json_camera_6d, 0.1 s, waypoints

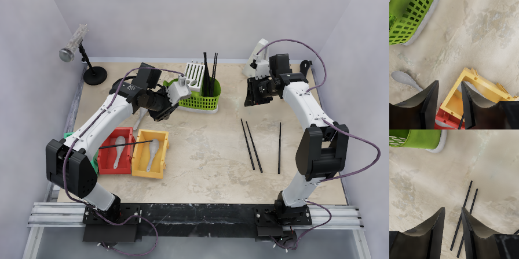R 213 -108 978, -42 0 91, 89 -18 41, 24. L -104 -62 912, 49 9 87, 40 86 -32, 29. Camera 975, 0 -47 -88
{"right": {"position": [0.213, -0.108, 0.978], "rotation": [-0.163, -0.984, -0.078, 0.894, -0.181, 0.411], "gripper": 0.024}, "left": {"position": [-0.104, -0.062, 0.912], "rotation": [0.777, -0.502, -0.380, 0.400, 0.860, -0.317], "gripper": 0.029}}

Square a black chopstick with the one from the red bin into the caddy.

{"right": {"position": [0.230, -0.076, 1.011], "rotation": [-0.194, -0.976, 0.103, 0.955, -0.164, 0.248], "gripper": 0.025}, "left": {"position": [-0.145, -0.031, 0.917], "rotation": [0.911, -0.345, -0.225, 0.275, 0.916, -0.292], "gripper": 0.030}}
